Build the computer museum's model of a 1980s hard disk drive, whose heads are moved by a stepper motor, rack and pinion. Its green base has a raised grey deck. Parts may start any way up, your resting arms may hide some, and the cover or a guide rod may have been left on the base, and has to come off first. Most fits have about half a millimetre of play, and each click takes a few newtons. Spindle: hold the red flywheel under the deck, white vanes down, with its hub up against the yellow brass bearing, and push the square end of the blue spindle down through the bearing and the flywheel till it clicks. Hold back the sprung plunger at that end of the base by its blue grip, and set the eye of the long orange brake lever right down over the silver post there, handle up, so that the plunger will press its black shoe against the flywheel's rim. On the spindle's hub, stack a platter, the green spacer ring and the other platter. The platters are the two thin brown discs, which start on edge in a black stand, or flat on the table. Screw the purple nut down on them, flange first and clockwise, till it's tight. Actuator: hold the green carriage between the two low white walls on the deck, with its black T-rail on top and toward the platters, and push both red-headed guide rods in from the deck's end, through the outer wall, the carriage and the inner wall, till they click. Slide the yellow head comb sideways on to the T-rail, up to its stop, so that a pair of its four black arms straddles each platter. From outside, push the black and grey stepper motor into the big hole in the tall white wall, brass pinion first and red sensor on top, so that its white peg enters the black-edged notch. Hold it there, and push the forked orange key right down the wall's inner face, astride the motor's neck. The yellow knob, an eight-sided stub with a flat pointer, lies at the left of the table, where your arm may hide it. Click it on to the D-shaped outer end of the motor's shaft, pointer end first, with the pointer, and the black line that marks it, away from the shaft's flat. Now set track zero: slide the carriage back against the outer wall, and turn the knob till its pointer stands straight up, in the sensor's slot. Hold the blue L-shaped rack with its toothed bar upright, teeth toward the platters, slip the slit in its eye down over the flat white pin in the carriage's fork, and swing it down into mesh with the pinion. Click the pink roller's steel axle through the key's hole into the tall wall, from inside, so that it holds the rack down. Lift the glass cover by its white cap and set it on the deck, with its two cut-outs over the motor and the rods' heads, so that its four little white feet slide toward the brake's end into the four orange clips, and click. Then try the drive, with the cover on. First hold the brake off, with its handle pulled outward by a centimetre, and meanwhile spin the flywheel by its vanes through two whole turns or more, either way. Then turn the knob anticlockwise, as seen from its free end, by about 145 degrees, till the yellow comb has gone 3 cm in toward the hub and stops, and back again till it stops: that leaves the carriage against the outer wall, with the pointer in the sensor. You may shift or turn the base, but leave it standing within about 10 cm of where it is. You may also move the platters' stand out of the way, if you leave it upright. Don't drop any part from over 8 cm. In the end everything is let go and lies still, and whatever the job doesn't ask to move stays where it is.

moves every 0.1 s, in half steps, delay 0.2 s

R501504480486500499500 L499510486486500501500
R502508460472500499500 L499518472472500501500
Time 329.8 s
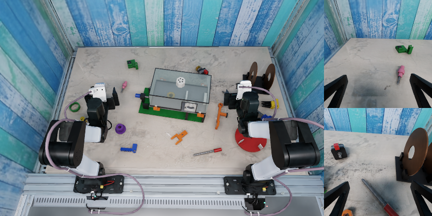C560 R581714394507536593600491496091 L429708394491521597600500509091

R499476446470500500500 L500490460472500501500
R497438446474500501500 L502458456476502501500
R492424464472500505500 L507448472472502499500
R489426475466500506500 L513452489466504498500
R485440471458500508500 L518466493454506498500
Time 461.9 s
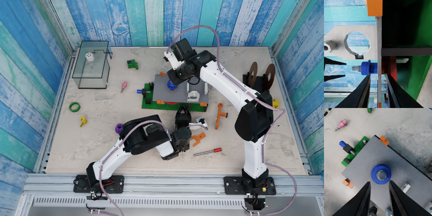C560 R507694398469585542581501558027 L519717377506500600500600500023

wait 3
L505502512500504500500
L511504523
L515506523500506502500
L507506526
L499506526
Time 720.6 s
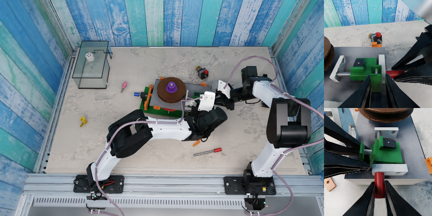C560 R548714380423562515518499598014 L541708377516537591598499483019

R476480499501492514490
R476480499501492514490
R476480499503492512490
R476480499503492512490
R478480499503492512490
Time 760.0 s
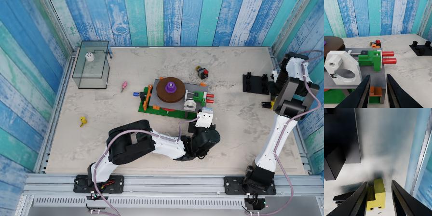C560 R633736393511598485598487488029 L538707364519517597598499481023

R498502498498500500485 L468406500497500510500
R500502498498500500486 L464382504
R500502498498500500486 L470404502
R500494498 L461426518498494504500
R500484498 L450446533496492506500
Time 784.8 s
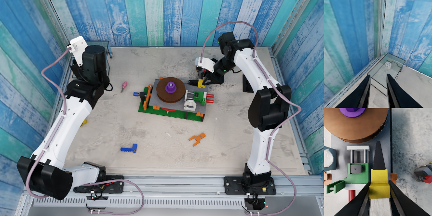C560 R540701397453588508519502598024 L422649389445526579582496558023

R485488485504498508490
R485484485504498508490
R485478489506498508490
R484474493506498508490
R484472493506498508490
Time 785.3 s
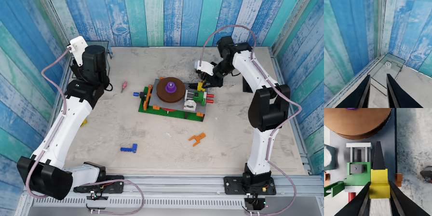C560 R540705395454588505519504598024 L422649389445526579582496558023

R486472493506498508490
R486472493506498508490
R486472493506498508490
R486474493506498508490
R490484495504500506490
R494494498
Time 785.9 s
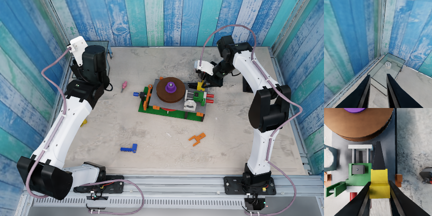C560 R539703395452588507518502598024 L422649389445526579582496558023

R498504502
R500506502
R500504502
R500506500
R500506500
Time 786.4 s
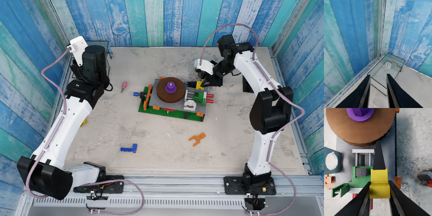C560 R538701394450586508517501598024 L422649389445526579582496558023

R500504500
hold
hold
R498506508504500502490
R493510514506502506490
R495516512506504506490
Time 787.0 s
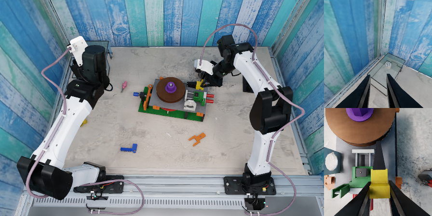C560 R538701394450586508518501598024 L422649389445526579582496558023

R496516508504506506490
R498506506506504504490
R496492502506502504490
R492484498506500502490
R488482491
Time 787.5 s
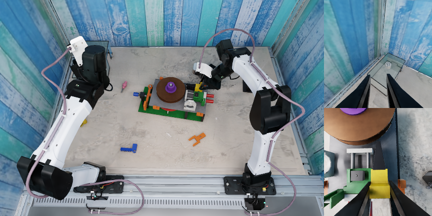C560 R538707395449586508520502598024 L422649389445526579582496558023

R487486487
R491488490
R495490490
R498492492
R499492490
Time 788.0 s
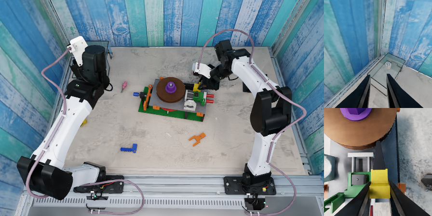C560 R536706394448585511520500598024 L422649389445526579582496558023

R499492490
R499492490
R499492490
R498494492
R500496492
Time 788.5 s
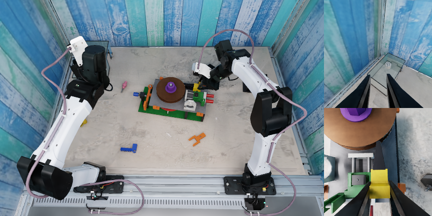C560 R536706394448585511520499598024 L422649389445526579582496558023

R500500492
R502502496
R504502500
R504500504
R504500504
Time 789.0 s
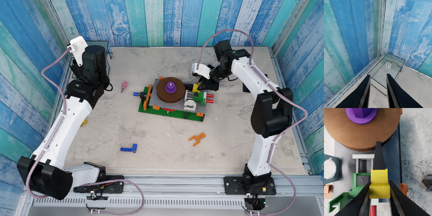C560 R535705393448585510519500598024 L422649389445526579582496558023

R504500504
R504500504
R502500504
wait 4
R502500502498500502490
hold
R502500502
R502500498
R502500496
R503500490
R501500486
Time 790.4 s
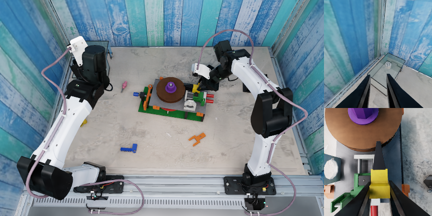C560 R535705392447584510519501598024 L422649389445526579582496558023

R501502486
R501500488
R500500492
R500500494
R500500494
R500500496
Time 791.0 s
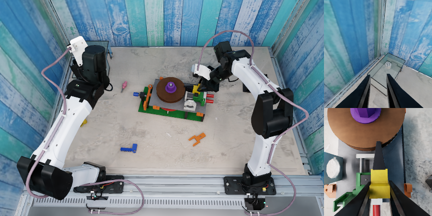C560 R535705391447584509519501598024 L422649389445526579582496558023

hold
hold
hold
R499500488498500500490
R495500476496500500490
R495500478
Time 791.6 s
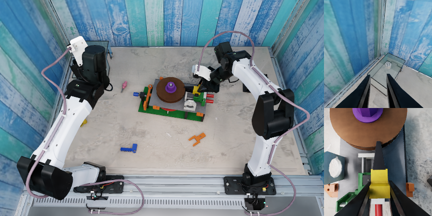C560 R535705390447584509519502598024 L422649389445526579582496558023

R497502482
R497502484
R497502478
R497502472494498498490
R498502470492498498490
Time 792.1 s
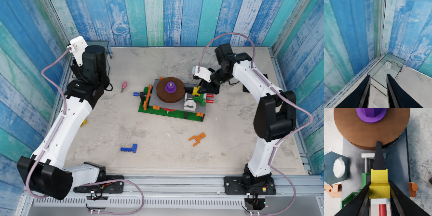C560 R535705388446584510520501598024 L422649389445526579582496558023

R498504470490498497490
R498504468488498497490
R496506466486496499490
R496506464484496499490
R498506468486496499490
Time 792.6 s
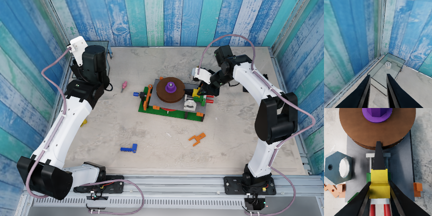C560 R534705386446584509520502598024 L422649389445526579582496558023

R498506468486496499490
R498506468486496499490
R498506468486496499490
R498506468486496499490
R498506468486498499490
R498506468486498499490
R498506468486498499490
R498506470486498499490
R498506470486498499490
R499502486494498498490
R500500500502500496490
R510504499500502494490
R520508497499502490490
R520508497499502490490
R518508497499502490490
R512504499500502494490
R504500500502500498490
hold
R504500500
R504500500500500496527
R504500500500500496527
R504500502500500496523
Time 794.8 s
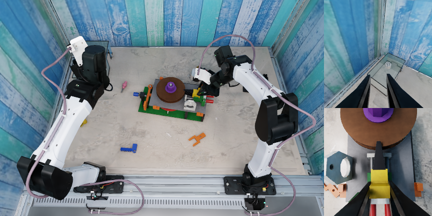C560 R534705386446584509520502598025 L422649389445526579582496558023

R503498518508500498500
R503496524510502501500
R503496524510502501500
R503492522510502501500
R505488518510500499500
R507476516508500498500
R511464515508500498500
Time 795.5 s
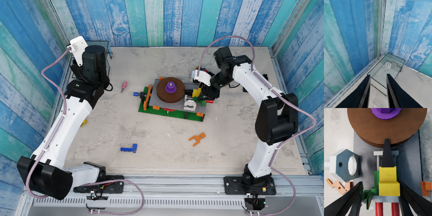C560 R534705383447585506519506598050 L422649389445526579582496558023

R516440509506504498500
R524426499502508498500
R521426473490520495500
R517434451480532493500
R509450434470544490500
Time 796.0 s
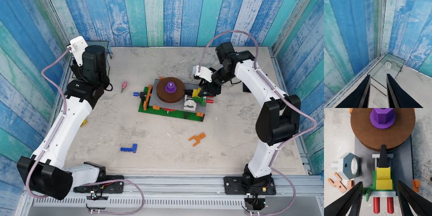C560 R535698384447584508520503598050 L422649389445526579582496558023

R506460430467550488500
R504468430465552488500
R508474430465556486500
R514480431467558486500
R516482429467560484500
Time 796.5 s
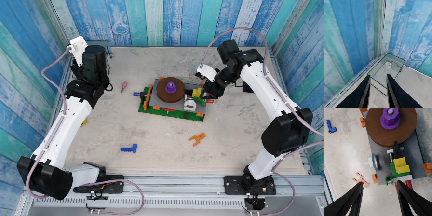C560 R535687372451587508541515590050 L422649389445526579582496558023

R522486427467560484500
R524490427467560484500
R528494429469562484511
R530496429471562482511
R534496432473564483506
